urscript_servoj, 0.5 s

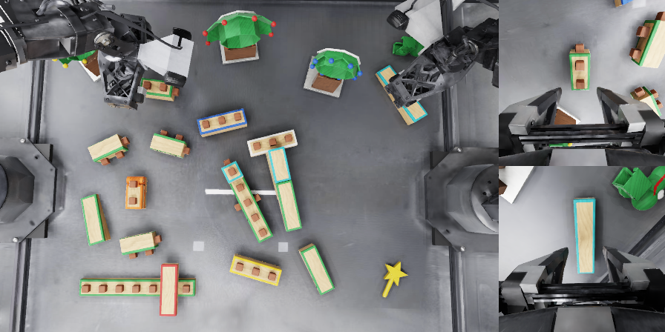R joints -56 -8 47 -1 50 3, 212 -323 54, 0 0 -100, 53 -85 0, 51. L joints 37 7 27 0 56 45, 213 189 64, 0 0 -100, -99 12 0, 52. Camera -7 -11 712, 9 -1 -100, 2 -100 1
servoj([-0.9792, -0.1336, 0.8153, -0.0224, 0.8767, 0.0536]) # right
rq_move(25) # right
servoj([0.6527, 0.1205, 0.4644, -0.0003, 0.9771, 0.7871]) # left
rq_move(21) # left

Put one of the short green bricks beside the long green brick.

rq_move(22) # right
servoj([0.6538, 0.1603, 0.4963, -0.0006, 0.9089, 0.7882]) # left
rq_move(20) # left
